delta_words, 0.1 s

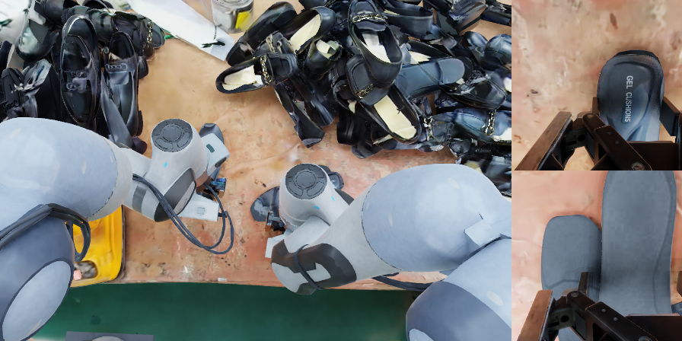R 100 943 244, 5 100 -1, -99 5 16, 88. L -137 929 345, 1 100 6, -99 1 12, 61. Camera 952, 0 92 40, 100 0 0

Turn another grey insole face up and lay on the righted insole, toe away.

R left 2 down 1 away 4 tipaway 0 close 1 L left 1 near 2 tipaway 0 close 21
